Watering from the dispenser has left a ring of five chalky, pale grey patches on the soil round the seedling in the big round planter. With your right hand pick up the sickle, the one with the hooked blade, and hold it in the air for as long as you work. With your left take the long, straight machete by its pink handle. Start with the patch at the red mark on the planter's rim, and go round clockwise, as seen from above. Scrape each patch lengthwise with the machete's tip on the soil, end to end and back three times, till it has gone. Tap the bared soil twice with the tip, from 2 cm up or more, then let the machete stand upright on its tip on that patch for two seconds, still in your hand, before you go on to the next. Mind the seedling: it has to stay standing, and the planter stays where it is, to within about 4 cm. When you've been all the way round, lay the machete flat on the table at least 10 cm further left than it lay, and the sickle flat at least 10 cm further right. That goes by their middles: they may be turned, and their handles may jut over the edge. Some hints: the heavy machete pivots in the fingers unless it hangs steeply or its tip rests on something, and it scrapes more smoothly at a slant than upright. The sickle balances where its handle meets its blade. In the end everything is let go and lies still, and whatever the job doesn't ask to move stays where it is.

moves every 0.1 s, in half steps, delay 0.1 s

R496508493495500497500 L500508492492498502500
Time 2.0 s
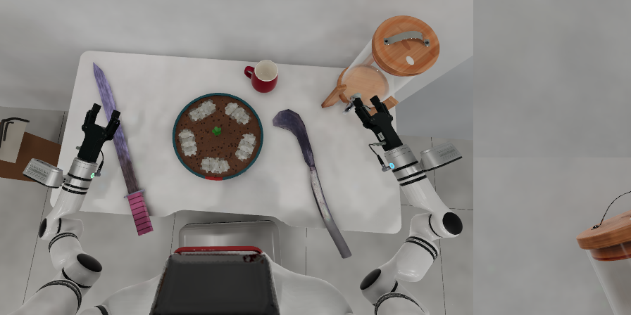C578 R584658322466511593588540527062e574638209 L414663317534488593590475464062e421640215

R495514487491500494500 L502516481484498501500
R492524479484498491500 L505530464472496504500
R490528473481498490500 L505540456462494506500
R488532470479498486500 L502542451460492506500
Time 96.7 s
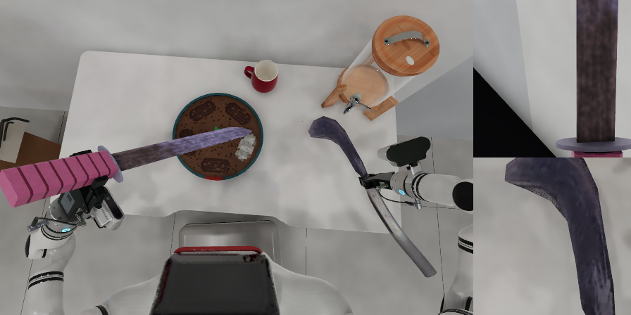C578 R596689274494598520596500529024e600620206 L444597264561433542442499582041e413632185

L473492438e520494467
L474494434
L475494440
L472494443
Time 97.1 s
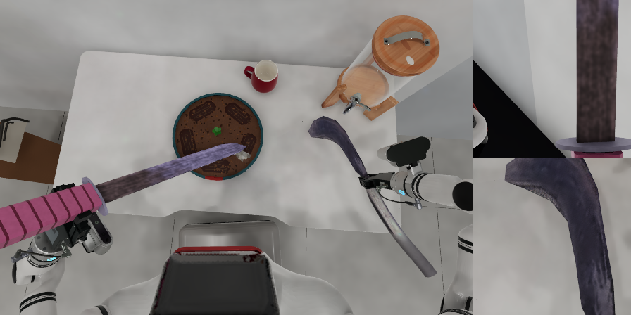C578 R596689274494598520596500529024e600620206 L440597252561433542442499582041e415630178

L470496435
L473494440
L495494497
L516496548e512522526
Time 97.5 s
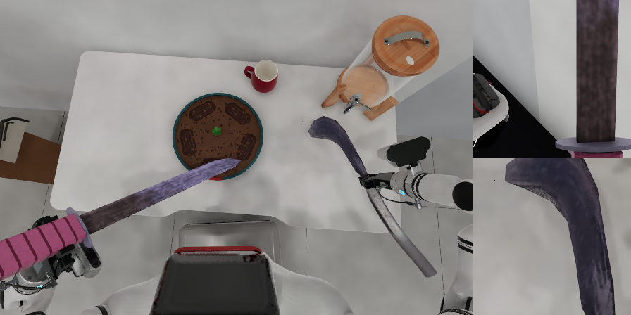C578 R596689274494598520596500529024e600620206 L436596243561433542442499582041e415627174

L524496567e514530536
L526498566
L526496568
L526496566
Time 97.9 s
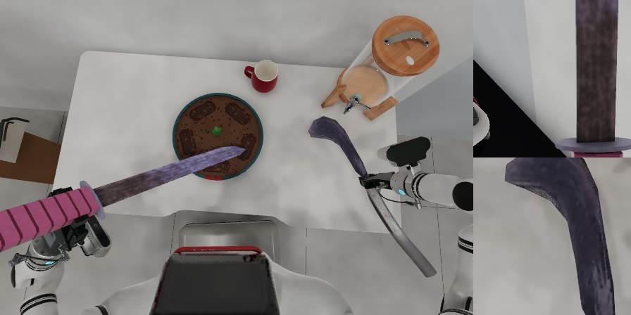C578 R596689274494598520596500529024e600620206 L441596255561433542442499582041e417631180

L526496564
L526496566
L526496566
L502496512
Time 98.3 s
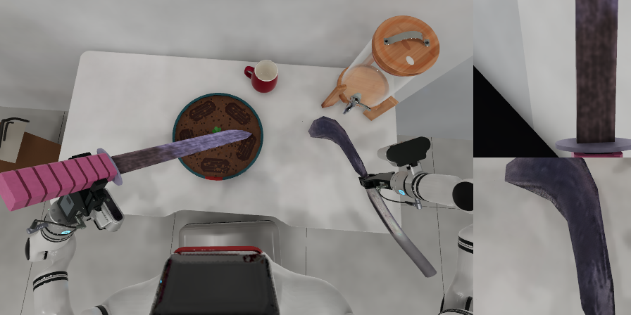C578 R596689274494598520596500529024e600620206 L447596270561433542442499582041e417635187

L481496457
L470496433
L468494433
L467494431
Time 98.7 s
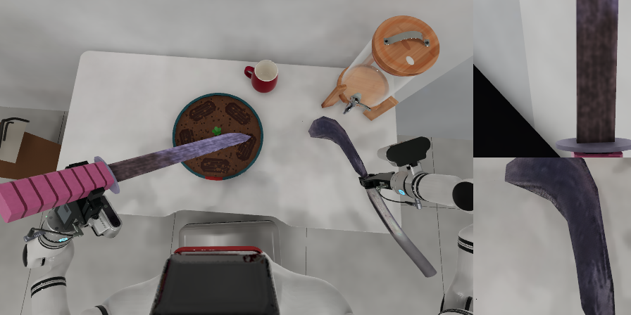C578 R596689274494598520596500529024e600620206 L444597261561433542442499582041e417634184

L468494433
L468494433
L466494434
L468494435
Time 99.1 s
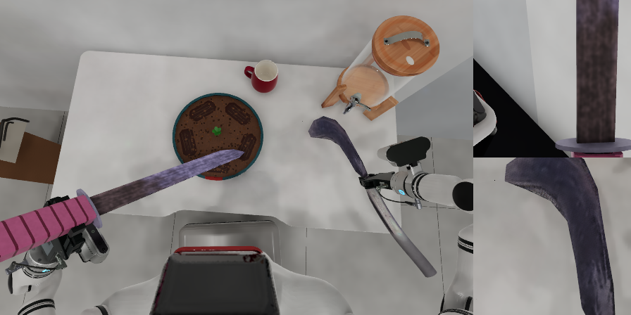C578 R596689274494598520596500529024e600620206 L439597248561433542442499582041e417630177

L492496489
L515496542
L524496567
L524496567
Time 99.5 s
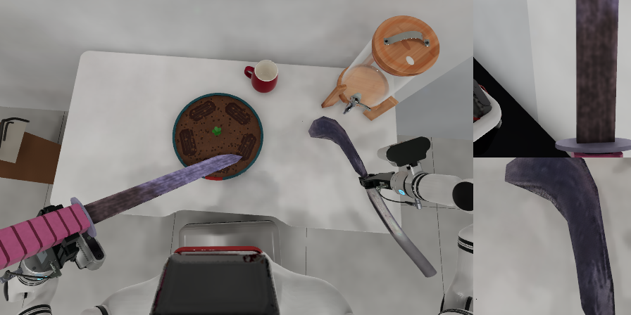C578 R596689274494598520596500529024e600620206 L439596250561433542442499582041e417630178

L526496566
L526496564
L526496566
L526496568
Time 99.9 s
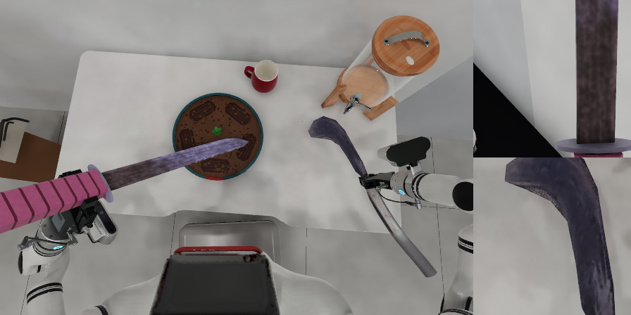C578 R596689274494598520596500529024e600620206 L444596263561433542442499582041e417634185

L526496566
L502496510
L481496457
L470494433
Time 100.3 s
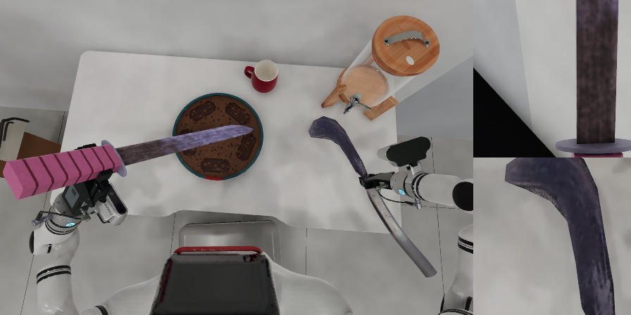C578 R596689274494598520596500529024e600620206 L447597268561433542442499582041e417635189

L468494433
L467494431
L468494433
L468494433
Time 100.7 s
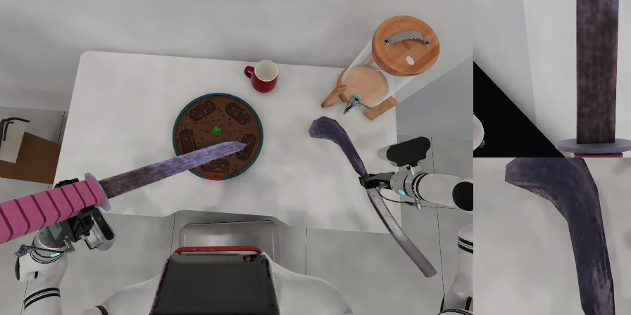C578 R596689274494598520596500529024e600620206 L441597253561433542442499582041e417631180

L467494431
L468494435
L492496489
L513496542
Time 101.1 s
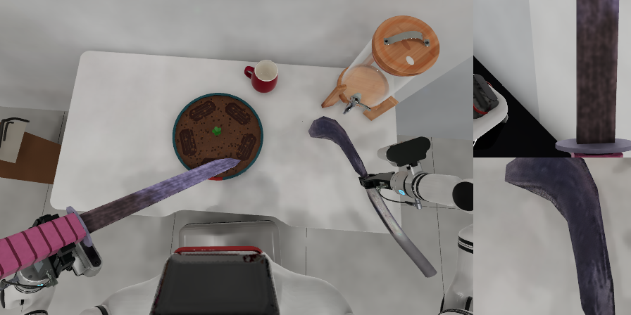C578 R596689274494598520596500529024e600620206 L437596243561433542442499582041e417628175

L524496567
L526496566
L526496568
L526496564
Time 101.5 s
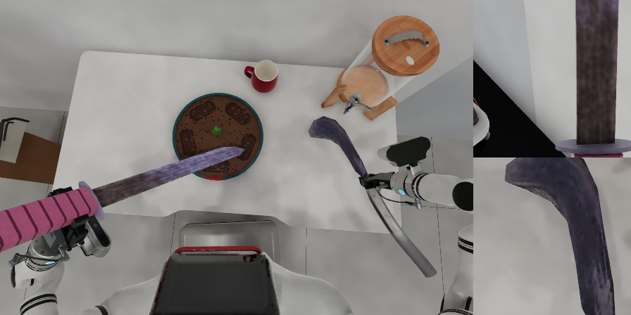C578 R596689274494598520596500529024e600620206 L442596257561433542442499582041e417632181

L526496566
L526496568
L526496566
L531466551495506507490
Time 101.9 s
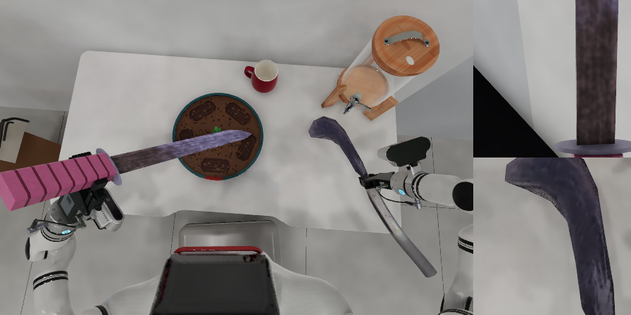C578 R596689274494598520596500529024e600620206 L447596270561433542442499582041e415634188

L539436539487514517490
L551424528486516523490e431470504
L555430527489514525490
L557444527490514522490
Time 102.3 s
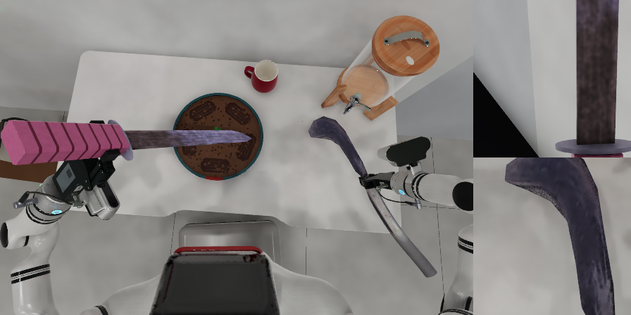C578 R596689274494598520596500529024e600620206 L456586277572445542449500586041e408632191

L557454527494512520490
L545466521495508515490
L546470525497508513490
L552472534496508511490
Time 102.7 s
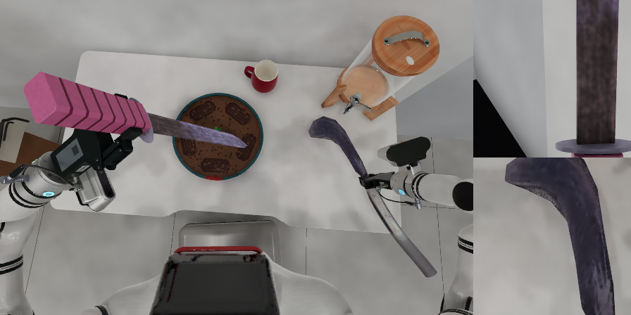C578 R596689274494598520596500529024e600620206 L467578283582458539457499590041e396626200

L547476529496508511490
L550478526496508511490
L557478531497508513490
L554480526498508511490
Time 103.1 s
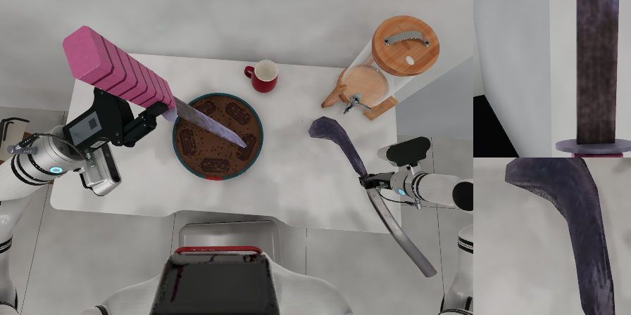C578 R596689274494598520596500529024e600620206 L478574290587466536461500592041e390621213

L554476524498508511490
L557472529497508513490
L550472524498506511490
L552468522498506511490
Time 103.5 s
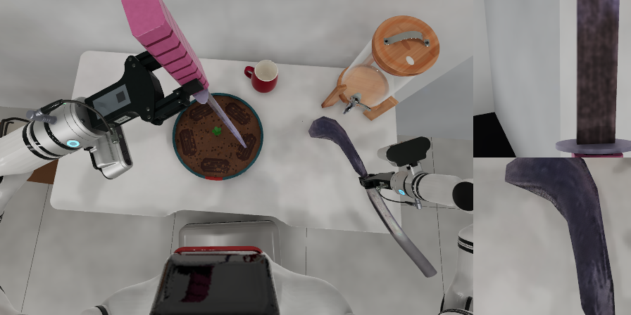C578 R596689274494598520596500529024e600620206 L487571294591474533466499594041e386613225

L556462525498506509490
L549460520500504508490
L545466519500504508490
L541472518500504508490
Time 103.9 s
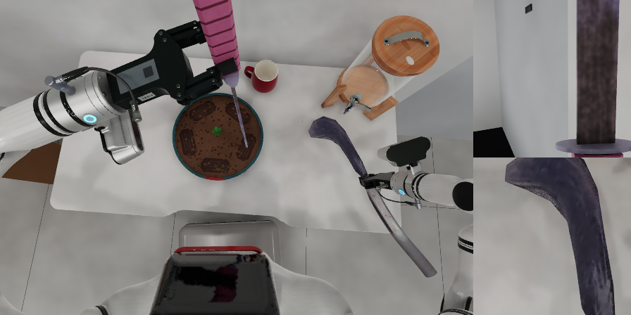C578 R596689274494598520596500529024e600620206 L498567298594482529470500595041e385602238

L536472517501504506490
L530472514
L523476512500500502490
L519480510e506470521
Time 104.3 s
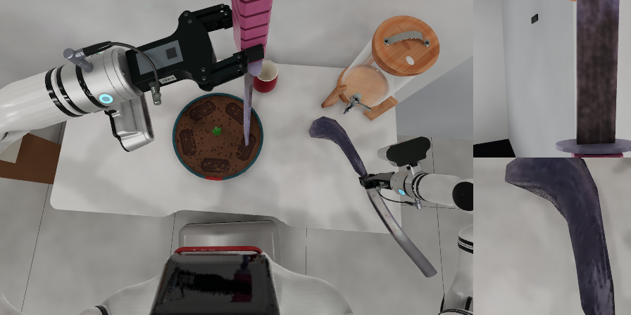C578 R596689274494598520596500529024e600620206 L505565300596487526473499596041e387594246

L514482509500500502490
L512482510
L512482508500502500490
L514484507
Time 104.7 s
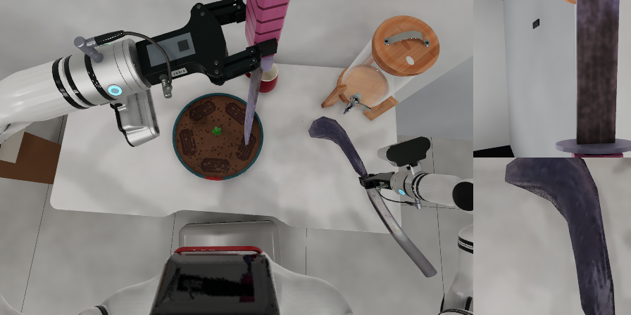C578 R596689274494598520596500529024e600620206 L508564301596490525474499597041e388589249

L512484508
L507486505
L502484508
L499486506
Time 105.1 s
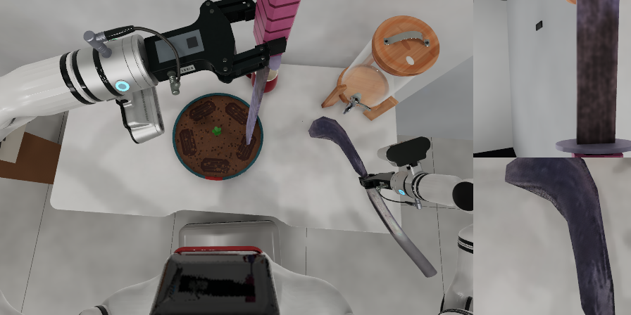C578 R596689274494598520596500529024e600620206 L511564302597491524475498597041e390588251

L499486504
L497486505
L499486504
L498488502
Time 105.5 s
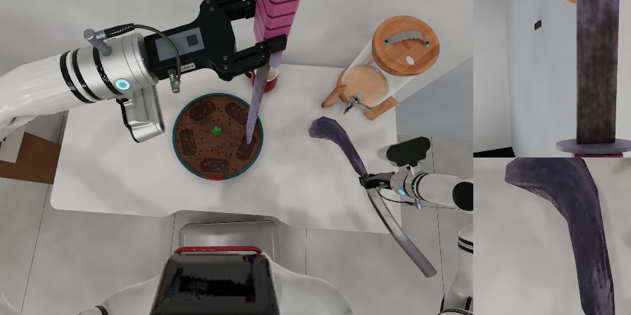C578 R596689274494598520596500529024e600620206 L510564302596490525475498597041e390588251

L498492502
L498496500
L500498500
hold
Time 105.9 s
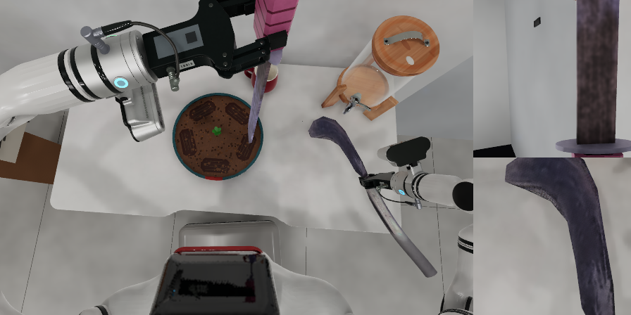C578 R596689274494598520596500529024e600620206 L510562303596489525474499597041e390588251

hold
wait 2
L500526500500500502490
L500554500
L500556500
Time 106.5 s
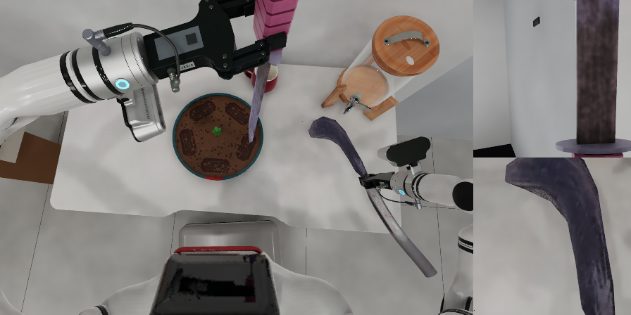C578 R596689274494598520596500529024e600620206 L510567303596490526474498597041e390591251

L502542498
L501520496
L502514498
L501472496
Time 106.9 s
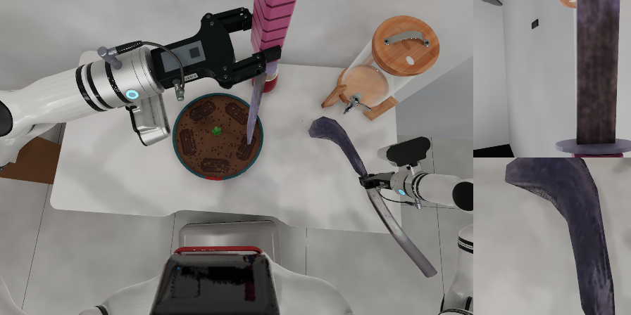C578 R596689274494598520596500529024e600620206 L510570303596489526474498596041e390593250

L501430496
L502470498
L500536502
L500566502
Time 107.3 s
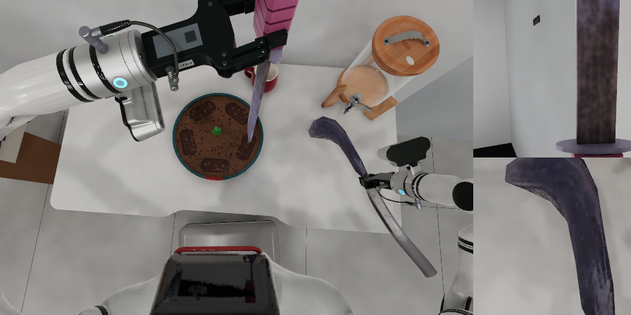C578 R596689274494598520596500529024e600620206 L510566303596490526474497596041e390590251

L501542496
L502518498e500506498
L502514498e498496498
L502472498
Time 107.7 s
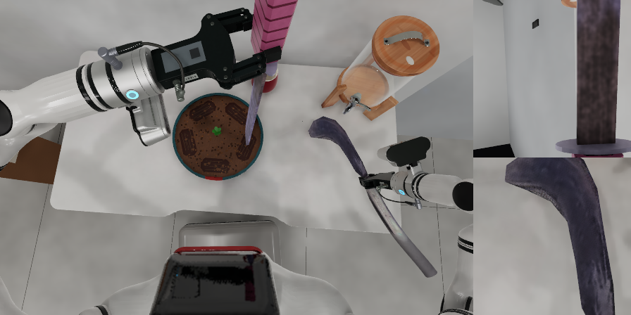C578 R596689274494598520596500529024e600620206 L510570303596488526474499596041e390593250

L501430496
L502456498
L498506502
L500538502
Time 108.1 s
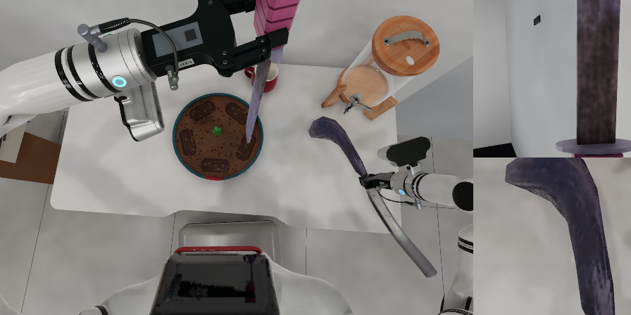C578 R596689274494598520596500529024e600620206 L510562302596489525474498597041e390587251

L500530500
L502524498
L500518498
L500516498
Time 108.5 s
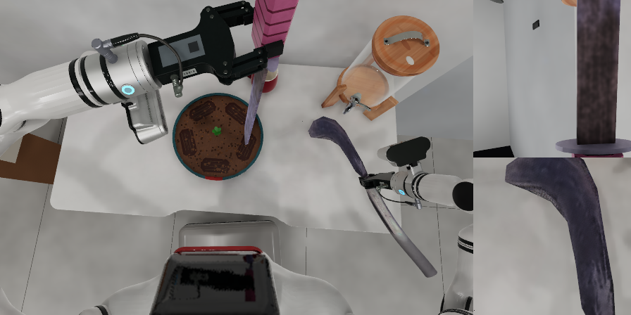C578 R596689274494598520596500529024e600620206 L510567303596490526474498597041e390591251

L502518498
L502520498
L502520498
L502514498
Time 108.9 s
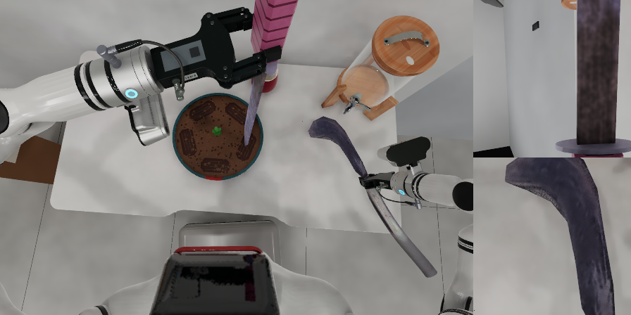C578 R596689274494598520596500529024e600620206 L510570303596489526474498597041e390593250

L502512498
L502512498
L502512498
L502510498
L502510498
L502510498
L500508498
L500508498
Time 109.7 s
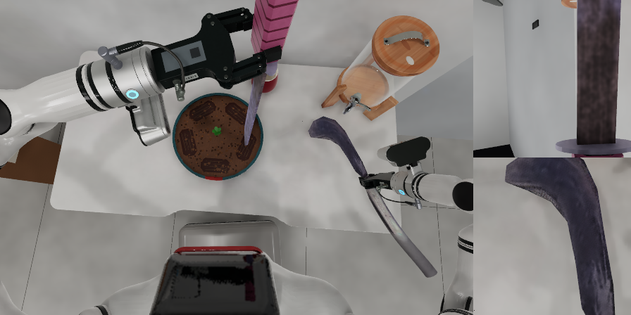C578 R596689274494598520596500529024e600620206 L510570303596489526474498597041e390594250

L502508498
L502508498
L502508498
L502508498
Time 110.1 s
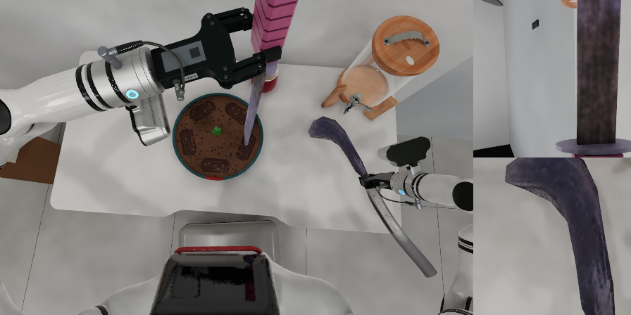C578 R596689274494598520596500529024e600620206 L510570303596489526474498597041e390594250

L502508498
L502508498
L502508498
L502508498
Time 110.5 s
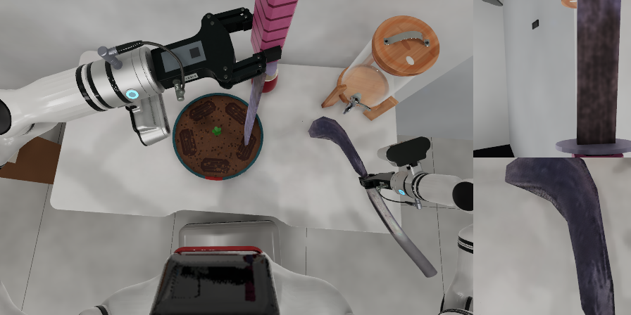C578 R596689274494598520596500529024e600620206 L510570303596489526474498597041e390594250

L502508498
L502508498
L502508498
L502508498
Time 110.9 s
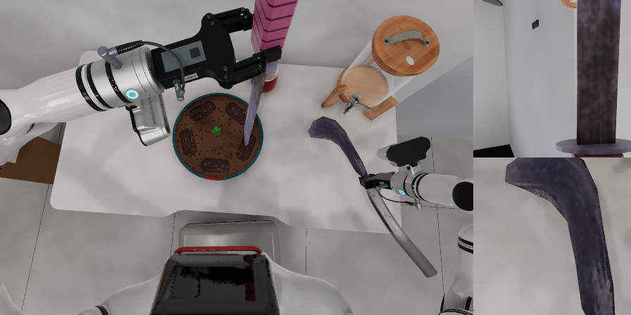C578 R596689274494598520596500529024e600620206 L510570303596489526474498597041e390594250

L502508498
L502508498
L502508498
L502508498
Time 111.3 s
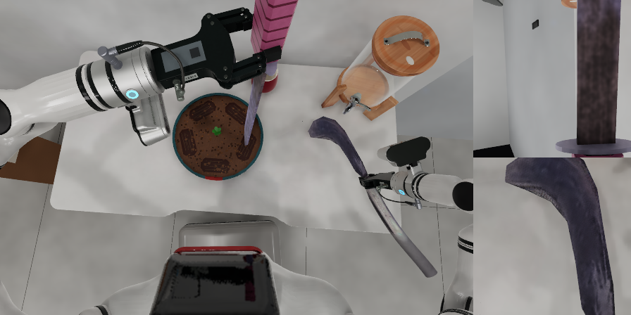C578 R596689274494598520596500529024e600620206 L510570303596489526474498597041e390594250

L502508498
L502508498
L502508498
L489488496
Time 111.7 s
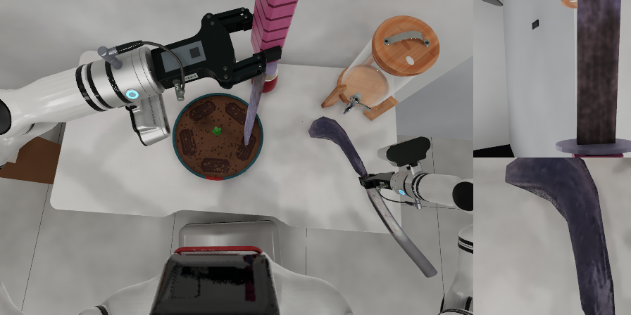C578 R596689274494598520596500529024e600620206 L510570303596489526474498597041e390593250

L474466495500502500490
L472442492504500497490
L476422495505496497490
L482426491506496499490
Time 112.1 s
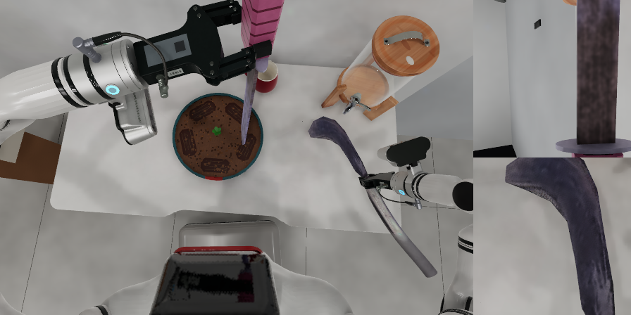C578 R596689274494598520596500529024e600620206 L506562301596489525474498597041e387588248

L471430488508494500490
L457434489511490502490
L455442489511490502490
L443462491511488502490
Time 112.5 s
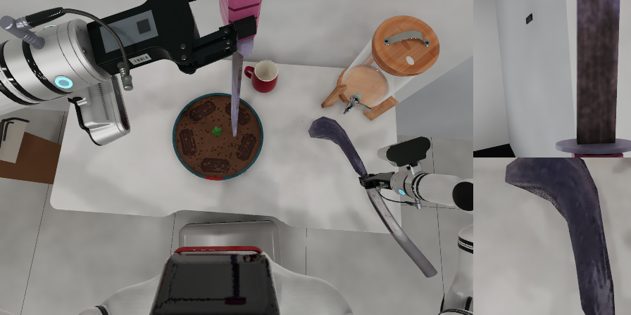C578 R596689274494598520596500529024e600620206 L499550299595489529470491595041e382580242

L432474489513488503490
L434484495511488504490
L432496498511486504490
L429508494513486503490
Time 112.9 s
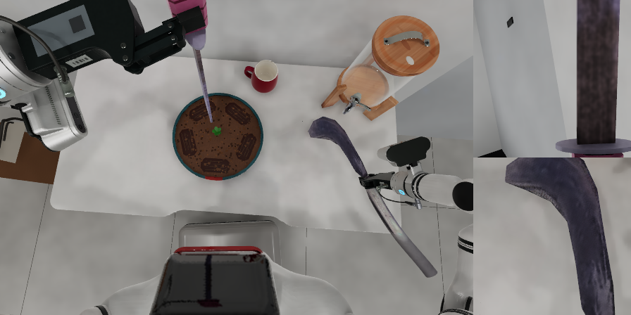C578 R596689274494598520596500529024e600620206 L486548296593490535463483591041e377580231

L433514500511486504490
L435522503511484502490
L437530501513484503490
L439532502511486504490
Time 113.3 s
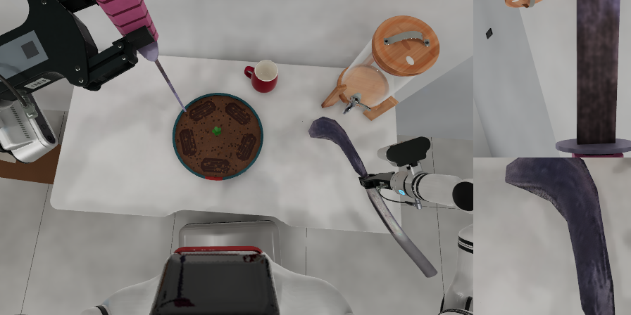C578 R596689274494598520596500529024e600620206 L474554295590490543456473585041e375586220

L444536504511486504490
L445542503513486505490
L450542504513488505490
L454544505511488504490
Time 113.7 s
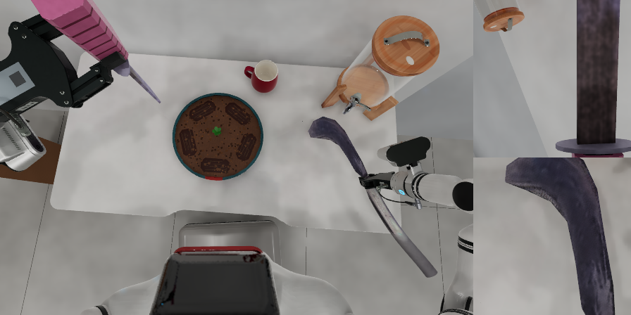C578 R596689274494598520596500529024e600620206 L463563296586491550451463579041e376595211

L457548507511488504490
L460548506511488506490
L467550507513488505490
L469556506513488505490
